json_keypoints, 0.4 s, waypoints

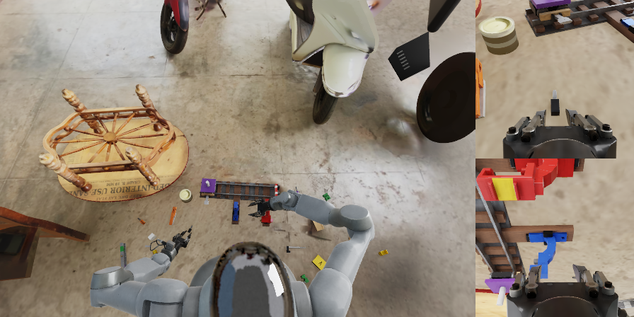R 440 -34 159, 4 67 -74, -100 6 0, 50. L 343 333 15, 65 -28 -71, -40 -92 0, 31. Camera 46 17 1541, 47 1 -88, 0 -100 -1
{"right": {"points": [435.6, -114.7, 248.5, 475.3, -36.6, 159.3, 405.3, -32.3, 159.4]}, "left": {"points": [265.8, 367.1, 100.6, 333.2, 309.9, 15.5, 353.4, 356.6, 15.4]}}

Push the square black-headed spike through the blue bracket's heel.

{"right": {"points": [435.7, -114.4, 248.6, 475.3, -36.4, 159.3, 405.1, -32.1, 159.5]}, "left": {"points": [269.5, 366.9, 98.2, 343.0, 323.9, 13.0, 351.0, 342.3, 13.0]}}
